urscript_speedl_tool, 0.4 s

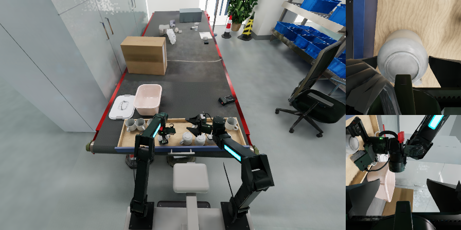R 71 677 485, -91 12 40, -13 -99 0, 88. L -102 896 514, 0 100 1, -20 -1 98, 85. Camera 959, -2 77 64, 100 3 0

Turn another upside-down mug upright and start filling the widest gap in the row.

speedl(in_tool([0.000, 0.000, 0.000, 0.00, 0.00, 0.00]), a=5) # right
rq_move(1) # right
speedl(in_tool([0.000, -0.002, -0.003, 0.00, 0.00, 0.00]), a=5) # left
rq_move(158) # left
